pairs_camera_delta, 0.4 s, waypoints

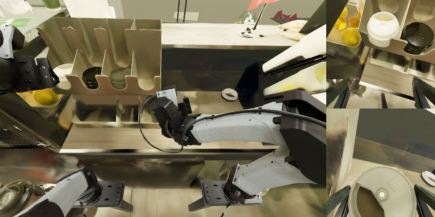R 51 -32 574, 15 -56 82, 94 -19 -30, 85. L -325 -69 340, -21 -4 98, 96 -20 20, 85. Camera 568, 2 -65 -76

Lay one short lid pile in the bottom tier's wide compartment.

R: position x=-126 y=+43 z=-45 rotation rx=+0.1 ry=-16.3 rz=-6.9 grip=-6 | L: position x=+0 y=+0 z=+0 rotation rx=+0.0 ry=-0.1 rz=+0.1 grip=+1
